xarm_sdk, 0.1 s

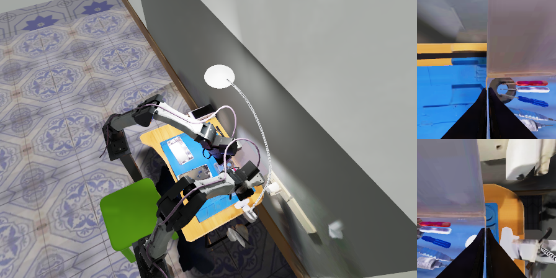R 451 -198 40, 39 8 -92, 4 -100 -7, 2. L 442 -31 41, 41 -3 -91, 5 -100 6, 2. Camera 144 -506 1074, 22 50 -84, 91 -41 0
right.set_servo_cartesian([451.2, -198.4, 40.0, -175.8, -23.1, 0.6])
right.set_gripper_position(19)
left.set_servo_cartesian([442.1, -30.5, 41.4, 176.4, -23.8, 4.2])
left.set_gripper_position(18)

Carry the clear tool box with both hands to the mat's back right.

right.set_servo_cartesian([456.4, -200.8, 42.6, -176.0, -24.7, 2.3])
right.set_gripper_position(0)
left.set_servo_cartesian([444.6, -32.0, 42.4, 176.7, -24.4, 5.5])
left.set_gripper_position(0)
